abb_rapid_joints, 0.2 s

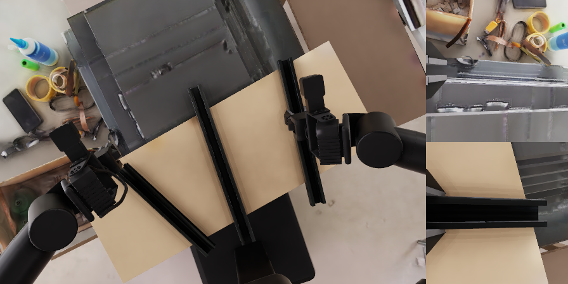R joints -75 -74 94 -125 -136 22 -64, 397 -260 36, 34 -3 -94, -10 -99 0, 37. L joints 85 118 73 -114 146 19 67, 469 241 87, 37 6 -93, 17 -98 0, 13. Camera 401 -39 910, 0 2 -100, -33 -94 -2
T_ROB_R: MoveAbsJ [-75.1,-73.6,93.9,-124.8,-135.9,22.5,-64.5], vmax, fine, tool0;
T_ROB_R: g_MoveTo 37.0;
T_ROB_L: MoveAbsJ [84.8,118.5,73.1,-114.3,146.4,19.4,66.9], vmax, fine, tool0;
T_ROB_L: g_MoveTo 13.0;

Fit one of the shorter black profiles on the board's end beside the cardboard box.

T_ROB_R: MoveAbsJ [-76.5,-74.3,93.0,-125.6,-138.0,23.5,-65.9], vmax, fine, tool0;
T_ROB_R: g_MoveTo 0.0;
T_ROB_L: g_MoveTo 14.4;
